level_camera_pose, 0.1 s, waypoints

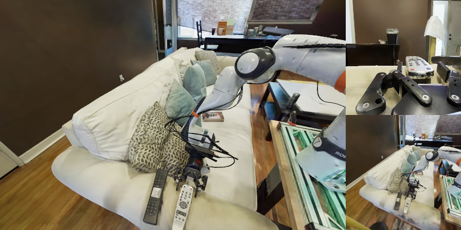R 42 567 249, -34 -21 -92, -94 0 35, 71. Camera 766, -1 60 80, 100 2 0
R511642312466479408406500535071

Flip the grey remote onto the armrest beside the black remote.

R514635321467480408406500534071
